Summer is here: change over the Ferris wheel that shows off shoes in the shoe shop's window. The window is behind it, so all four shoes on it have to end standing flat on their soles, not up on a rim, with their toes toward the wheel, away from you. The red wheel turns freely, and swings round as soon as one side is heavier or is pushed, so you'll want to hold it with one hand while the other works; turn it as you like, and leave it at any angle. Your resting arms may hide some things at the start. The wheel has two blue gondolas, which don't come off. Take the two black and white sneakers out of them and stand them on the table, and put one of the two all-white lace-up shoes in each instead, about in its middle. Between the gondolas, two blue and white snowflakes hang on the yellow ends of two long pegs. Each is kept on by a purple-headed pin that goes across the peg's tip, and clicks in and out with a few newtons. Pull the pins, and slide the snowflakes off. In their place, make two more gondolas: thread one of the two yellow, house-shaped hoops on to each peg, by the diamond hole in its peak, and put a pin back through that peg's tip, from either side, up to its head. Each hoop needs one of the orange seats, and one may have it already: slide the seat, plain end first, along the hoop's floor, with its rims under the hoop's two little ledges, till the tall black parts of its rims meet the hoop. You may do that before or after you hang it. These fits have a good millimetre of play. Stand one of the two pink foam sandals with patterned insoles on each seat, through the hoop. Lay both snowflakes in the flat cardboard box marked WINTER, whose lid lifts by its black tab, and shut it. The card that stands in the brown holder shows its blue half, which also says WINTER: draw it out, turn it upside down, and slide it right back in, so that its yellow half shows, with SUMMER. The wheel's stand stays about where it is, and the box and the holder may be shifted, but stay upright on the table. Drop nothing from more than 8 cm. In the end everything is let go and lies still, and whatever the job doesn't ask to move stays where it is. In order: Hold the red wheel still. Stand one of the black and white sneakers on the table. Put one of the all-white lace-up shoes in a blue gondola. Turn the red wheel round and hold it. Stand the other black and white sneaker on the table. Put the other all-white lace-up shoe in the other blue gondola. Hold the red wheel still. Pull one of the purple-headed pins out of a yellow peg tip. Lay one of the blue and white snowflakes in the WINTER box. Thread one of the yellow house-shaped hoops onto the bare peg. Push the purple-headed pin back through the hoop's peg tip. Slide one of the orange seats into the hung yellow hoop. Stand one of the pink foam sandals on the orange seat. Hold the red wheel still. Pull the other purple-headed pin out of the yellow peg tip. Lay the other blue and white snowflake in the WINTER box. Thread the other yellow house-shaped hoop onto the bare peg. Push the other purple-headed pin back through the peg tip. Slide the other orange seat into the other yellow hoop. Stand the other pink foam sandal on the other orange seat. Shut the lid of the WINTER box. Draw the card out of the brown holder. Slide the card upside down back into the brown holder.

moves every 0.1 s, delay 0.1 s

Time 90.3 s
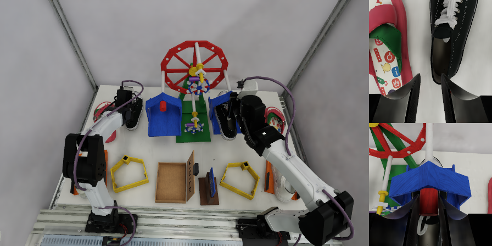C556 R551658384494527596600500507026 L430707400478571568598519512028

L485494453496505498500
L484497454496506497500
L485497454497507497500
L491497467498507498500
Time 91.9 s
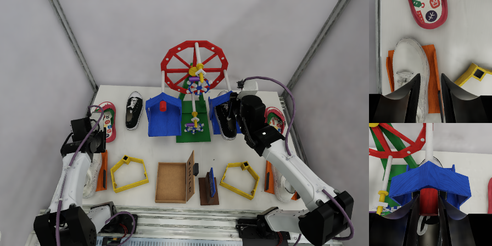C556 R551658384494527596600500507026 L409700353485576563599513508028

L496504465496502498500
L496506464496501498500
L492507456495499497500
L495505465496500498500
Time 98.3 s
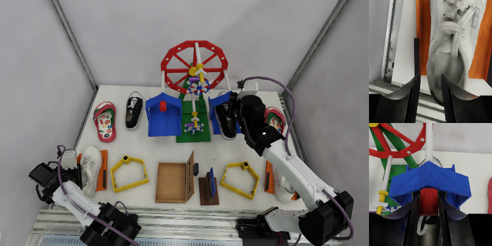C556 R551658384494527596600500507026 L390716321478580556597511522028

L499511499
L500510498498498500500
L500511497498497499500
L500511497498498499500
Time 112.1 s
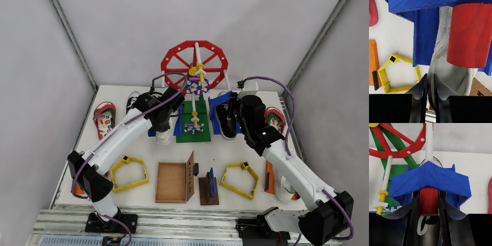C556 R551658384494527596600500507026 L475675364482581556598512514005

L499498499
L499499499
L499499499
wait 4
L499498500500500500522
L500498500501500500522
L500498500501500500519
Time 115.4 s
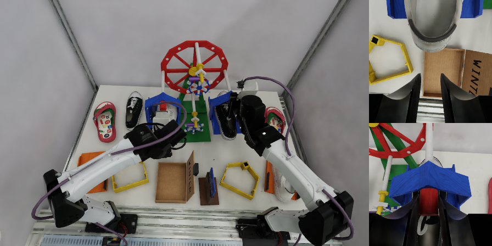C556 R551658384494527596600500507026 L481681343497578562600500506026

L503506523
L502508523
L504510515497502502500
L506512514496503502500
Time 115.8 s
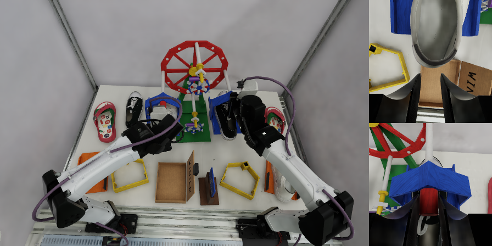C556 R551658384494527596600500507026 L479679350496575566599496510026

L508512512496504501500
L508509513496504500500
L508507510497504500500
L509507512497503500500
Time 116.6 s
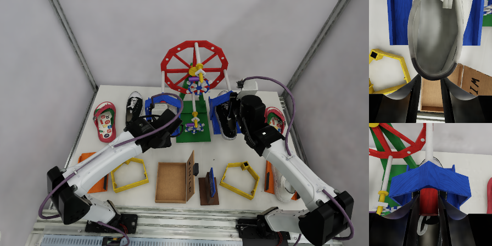C556 R551657384494526596600499507026 L479681353496577564600498508026

L508505513
R500502500 L509505510
R500502500 L509504509
L508504509
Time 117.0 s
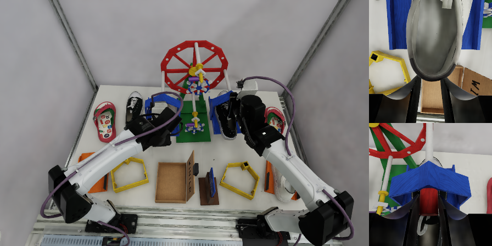C556 R551657384494526596600499507026 L479682354496577564600499507026

L508504509
L507504507
L505504504
R500502500 L503503502
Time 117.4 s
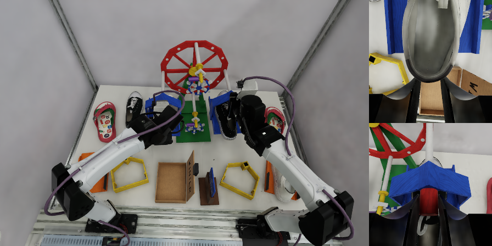C556 R551657384494526596600499507026 L481682356497577563600498507026

R500502500 L501502501
R500502500
hold
hold
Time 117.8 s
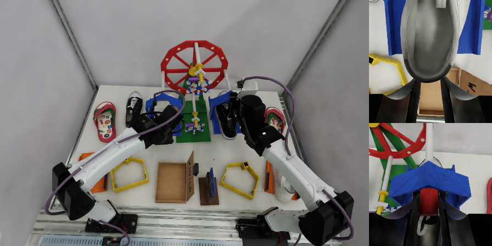C556 R551657384494526596600499507026 L482682357498578563600497506026

R500502500
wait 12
L500495487500500500524
L501489474500500500524
L500479474505500497518
L497469476509499494500
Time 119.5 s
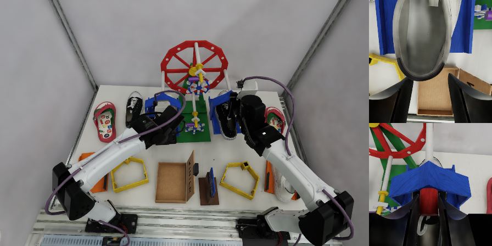C556 R551657384494526596600499507026 L483682355499578563600497505050

L493456488516498488500
L490450497520497485500
L492452505523498484500
L495456509523498484500
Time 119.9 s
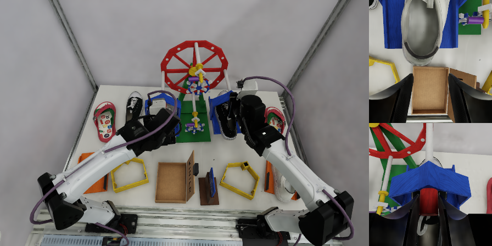C556 R551657384494526596600499507026 L483669353509566575598482505050

L497462511524497485500
L497464514524496485500
L497469514525494486500
L497470515525492486500
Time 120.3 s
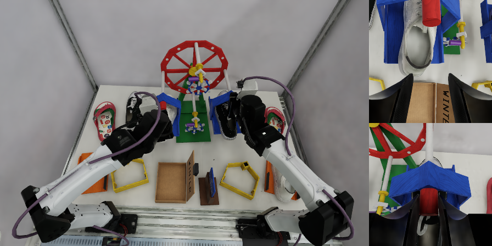C556 R551657384494526596600499507026 L483661358514547587595468502050

L497476515526490486500
L498480514526488486500
L498484512525487486500
L498484509523488487500
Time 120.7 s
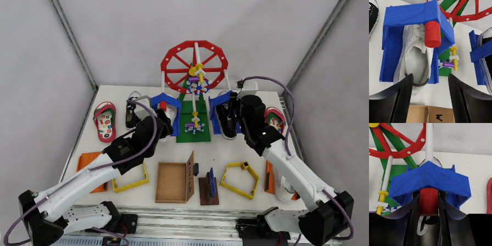C556 R551657384494526596600499507026 L482660364508527596591458504050

L498482507521489487500
L497483505519490488500
L498485503517490489500
L499490503516491490500
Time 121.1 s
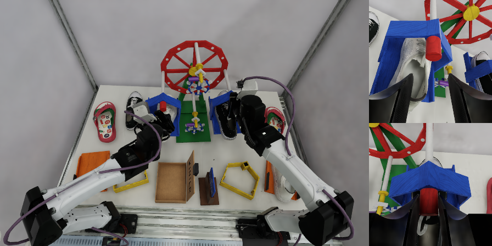C556 R551657384494526596600499507026 L481658367499509600586449506050

L501494502513492492500
L500495499509495495500
L501493495506498496500
L501493493504501498500
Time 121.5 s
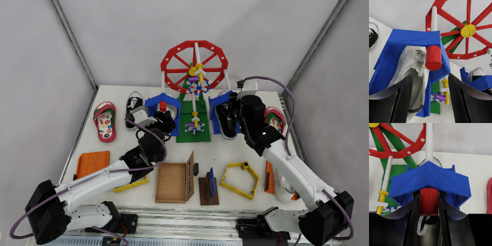C556 R551657384494526596600499507026 L480657370491500600582443507050

L502498492
L503502492
L503502492
L501499494
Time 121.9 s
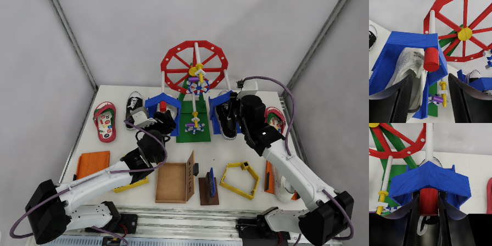C556 R551657384494526596600499507026 L481657369492498600582443506050

L500497497
hold
hold
L500502500
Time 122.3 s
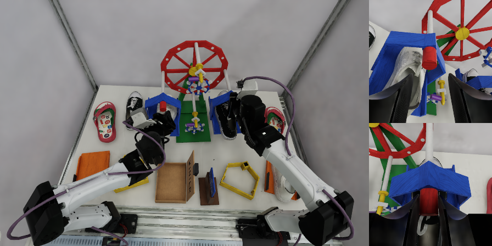C556 R551657384494526596600499507026 L481656368493498600582443505050

L500502500
L500503501
L500502500
L500502500
L500502500
L500502500
L500502500
L500502500
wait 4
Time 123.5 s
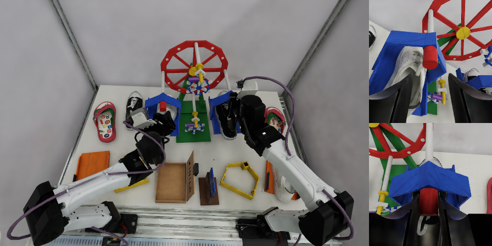C556 R551657384494526596600499507026 L481657368493498600582443505050

hold
L500501508
L501502515
L501502515
L503501518
L505495517502502497500
L506492517502503496500
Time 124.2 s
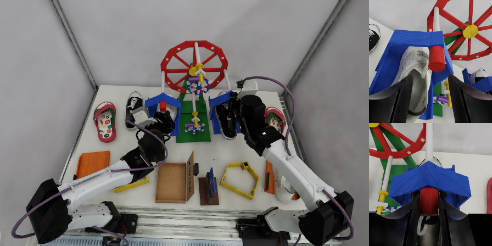C556 R551657384494526596600499507026 L480661371491501600584446508050

L506489514503503495500
L507485512504503495500
L507484512504502495500
L507484514504502494500
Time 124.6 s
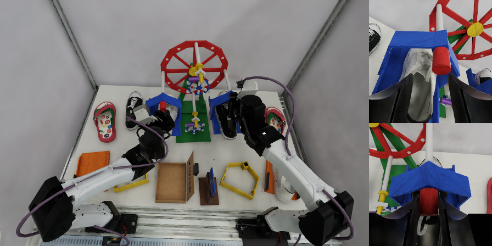C556 R551657384494526596600499507026 L480662374492502600585447508050

L507484516504502494500
L506484516504502494500
L505484513504502494500
L505484510504501494500
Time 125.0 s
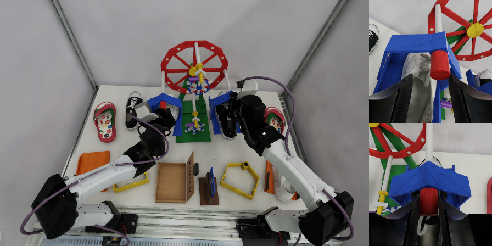C556 R551657384494526596600499507026 L480663377492502600585447508050

L505484507504501495500
L505484507504501495500
L505484506504501495500
L505484506505501495500
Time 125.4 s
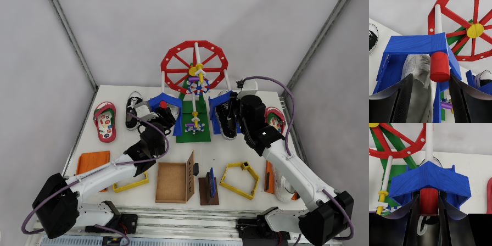C556 R551657384494526596600499507026 L480662377492502600584447507050

L504485505504501495500
L502488503504501496500
L501492502502501497500
L500496500
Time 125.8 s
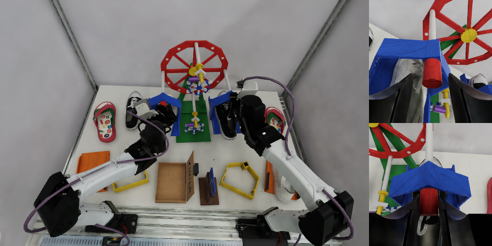C556 R551657384494526596600499507026 L481659379493499600582443505050

L500499500
hold
hold
L499500499500500500460
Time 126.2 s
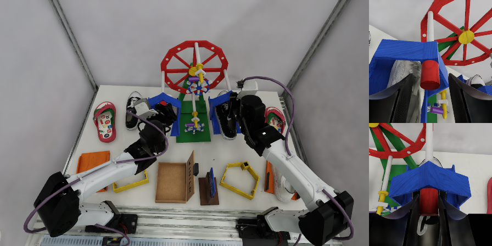C556 R551657384494527596600499507026 L482659379494498600582443504050

L499501499500500500460
L500500499500500500461
L500500499500500500475
L500500499500500500475
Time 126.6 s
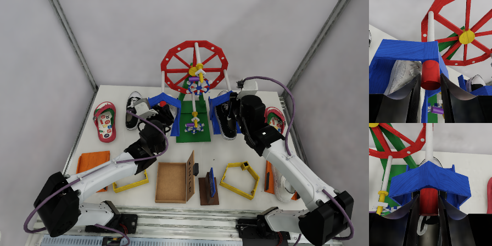C556 R551657384494527596600499507026 L481659379493499600582443505026

L500500499500500500475
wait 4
R500501500500500500524
R500501500500500500524
R500501500500500500523
R499493502
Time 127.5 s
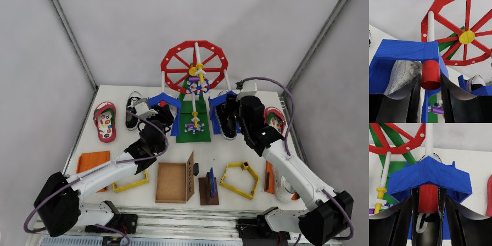C556 R551661383494530595600498507049 L481659379493499600582443505026

R499488504504500502500
R499488504504500502500
R499488504504500502500
R499488501504500502500
R499487498504500502500
R501485484503500501500
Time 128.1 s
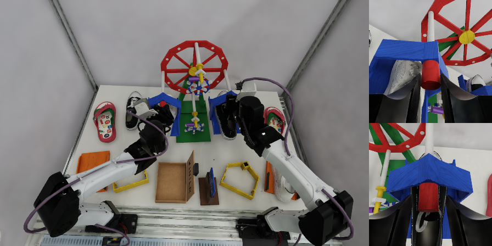C556 R551660384494530595600498507049 L481659379493499600582443505026

R502483469
R505484461499502500500
R509491459494504498500
R514506470485508493500
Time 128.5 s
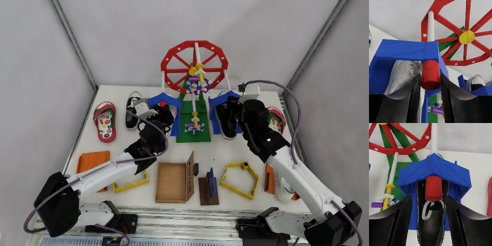C556 R550654376491526596600500509049 L481659379493499600582443505026

R515516478478510490500
R516517482474511488500
R517521481472512487500
R517524479472512487500
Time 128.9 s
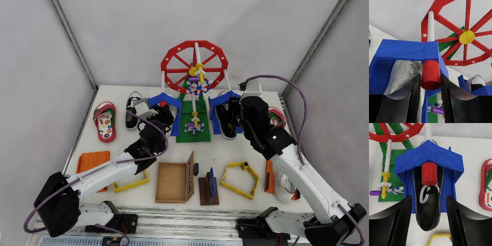C556 R552654371500543590600496502049 L481659379493499600582443505026

R518523477474511487500
R518520477477509488500
R518516478479509489500
R517513480481508490500
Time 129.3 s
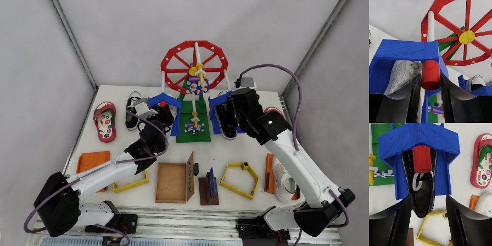C556 R554658368510561579599488497049 L481659379493499600582443505026

R516512481482508490500
R515511483484507490500
R514508485489506492500
R513505488493504493500
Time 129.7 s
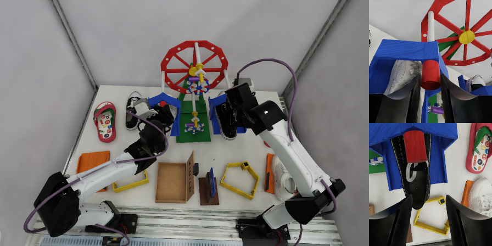C556 R555661365516570569598483494049 L481659379493499600582443505026

R512502489496503494500
R510500492497503495500
R509499494498502495500
R507498496499502496500
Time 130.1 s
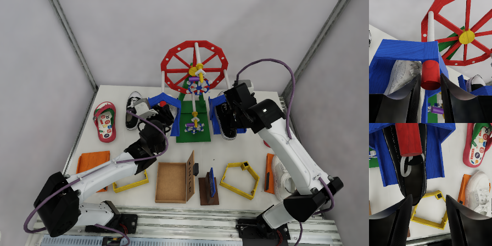C556 R557661363520572566598480493049 L481659379493499600582443505026

R505499498499501497500
R502500499
hold
hold
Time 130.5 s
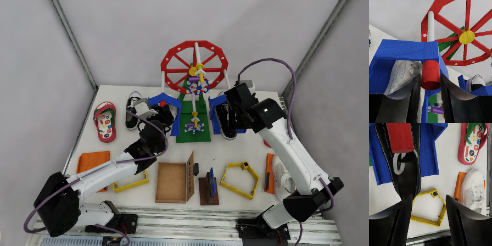C556 R558661362522572566597477492049 L481659379493499600582443505026

hold
hold
hold
hold
R498502502501501501474
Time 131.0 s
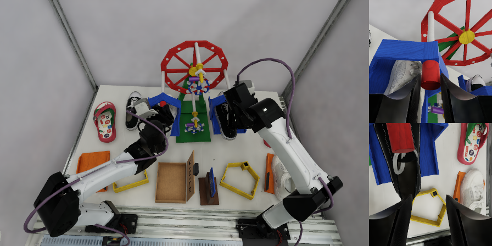C556 R558661362523572565597477492049 L481659379493499600582443505026

R496503504501502501474
R495505506501503501481
R495507508501503500500
R495507509501504500500
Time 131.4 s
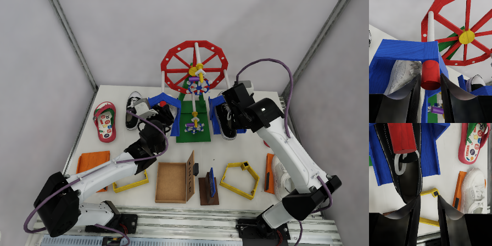C556 R557663363524573564597477491024 L481659379493499600582443505026

R495505509502504501500
R495503508502504501500
R496502508503503502500
R496502508503503502500
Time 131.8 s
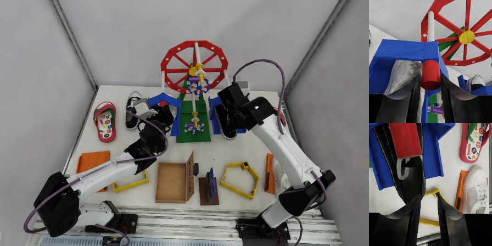C556 R556665365526573563596476488024 L481659379493499600582443505026

R496503508503503501500
R496506509502504501500
R495508510502504501500
R496506510502504501500
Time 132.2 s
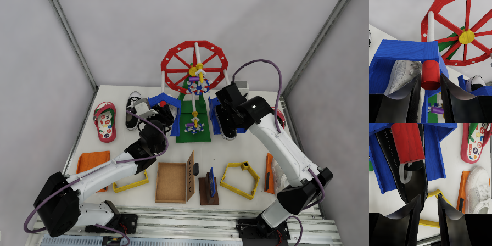C556 R555667366527573563596477485024 L481659379493499600582443505026

R498505509503503501500
R500505508503502501500
R501506507503501501500
R503509506
